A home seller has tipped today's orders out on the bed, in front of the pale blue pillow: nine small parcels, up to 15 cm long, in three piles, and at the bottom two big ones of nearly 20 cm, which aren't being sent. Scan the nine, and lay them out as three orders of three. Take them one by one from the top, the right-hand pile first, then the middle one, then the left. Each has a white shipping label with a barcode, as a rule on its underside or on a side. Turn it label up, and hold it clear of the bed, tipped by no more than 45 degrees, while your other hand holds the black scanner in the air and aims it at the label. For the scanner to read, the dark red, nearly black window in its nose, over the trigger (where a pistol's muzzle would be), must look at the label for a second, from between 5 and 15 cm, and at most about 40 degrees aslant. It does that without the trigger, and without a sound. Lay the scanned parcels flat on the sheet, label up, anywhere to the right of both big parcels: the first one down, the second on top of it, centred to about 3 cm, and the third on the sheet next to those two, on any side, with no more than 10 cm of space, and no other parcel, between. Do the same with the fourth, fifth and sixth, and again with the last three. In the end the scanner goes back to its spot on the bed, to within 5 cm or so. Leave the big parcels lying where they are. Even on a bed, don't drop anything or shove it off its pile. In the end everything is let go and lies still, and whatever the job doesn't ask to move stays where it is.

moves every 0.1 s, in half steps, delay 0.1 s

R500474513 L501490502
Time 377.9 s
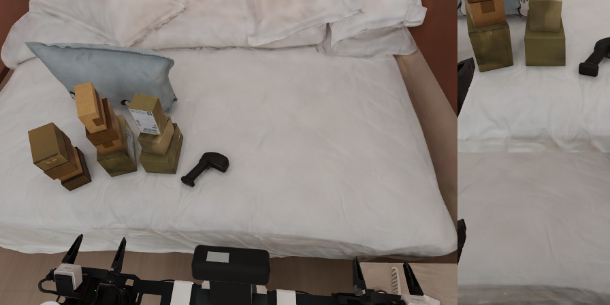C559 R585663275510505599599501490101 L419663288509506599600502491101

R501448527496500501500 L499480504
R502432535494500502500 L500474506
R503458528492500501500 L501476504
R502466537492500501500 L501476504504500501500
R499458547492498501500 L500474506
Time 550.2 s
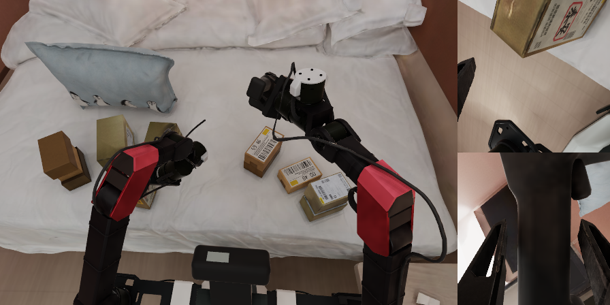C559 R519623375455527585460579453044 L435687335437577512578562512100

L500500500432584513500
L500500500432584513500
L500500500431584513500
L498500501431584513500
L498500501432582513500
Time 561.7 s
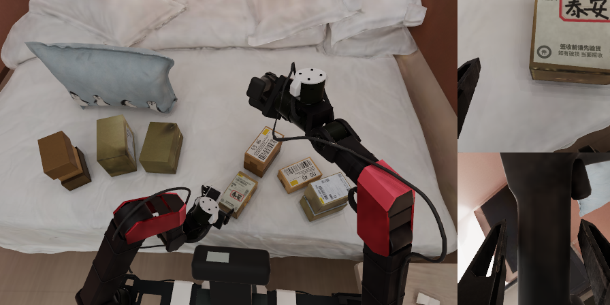C559 R519623375455527585460579453044 L488711328538564567587502450094

L422480514503484501500
L444486509501488502500
L446488508501488504500
L436484511503486503500
L422482514503484503500
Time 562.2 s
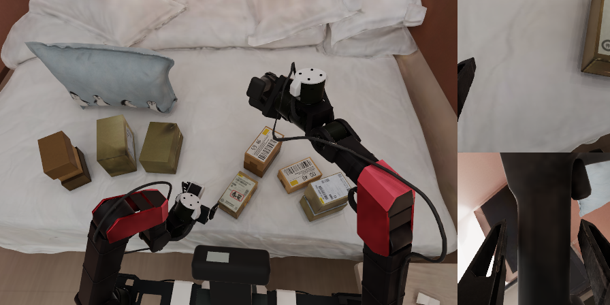C559 R519623375455527585460579453044 L473707331529563572592503460100

L444486511503488501500
L446486508501488502500
L436484510501488504500
L422480514503484503500
L444488509503488501500
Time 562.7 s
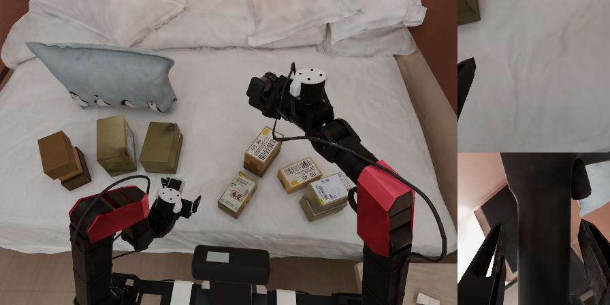C559 R519623375455527585460579453044 L458702334519561576596506471100

L448486508503490501500
L437484509501488504500
L422478514503482503500
L446486508501488502500
L445490506501488502500
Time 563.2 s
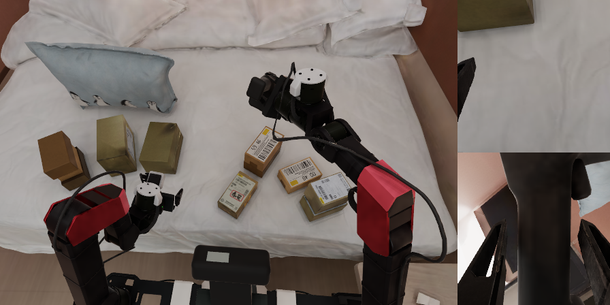C559 R519623375455527585460579453044 L443698338510559580598507483100

L437486509501488504500
L424482512503484503500
L446486508501488502500
L445488506501488502500
L437484509501486504500
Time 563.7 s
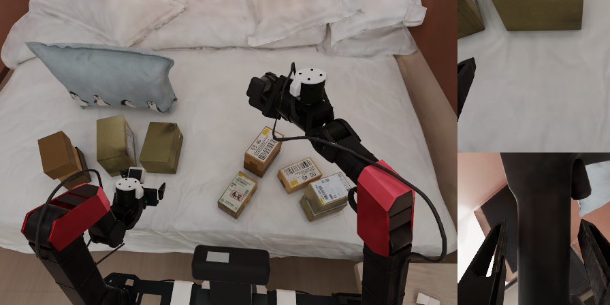C559 R519623375455527585460579453044 L430695340501559581599509492100

L422478514503482503500
L449484511503488501500
L447484512504488501500
L439484513505488502500
L420480515505484502500
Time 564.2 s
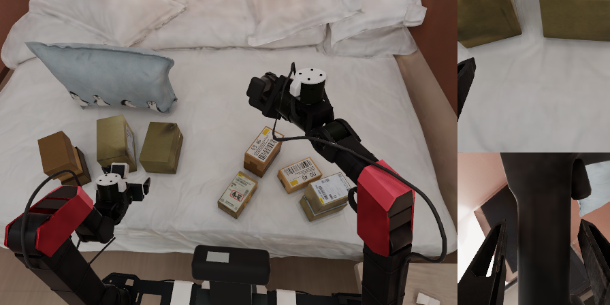C559 R519623375455527585460579453044 L416691342492557582599510503100

L446484510504488501500
L447482512506488500500
L439482515506488500500
L421478517507484502500
L446486510505490502500
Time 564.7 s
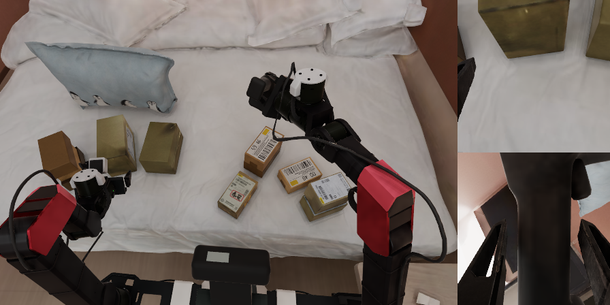C559 R519623375455527585460579453044 L401687345483553583599510514100

L446486510507490502500
L437484513508488499500
L423480516511484501500
L446486510508490499500
L446486510508490499500
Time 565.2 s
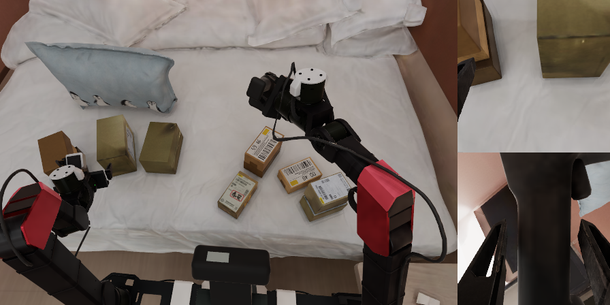C559 R519623375455527585460579453044 L387683348475547584597508525100

L435484514508488499500
L423478516511486501500
L447486512508490499500
L446488510508490499500
L437484513510488499500
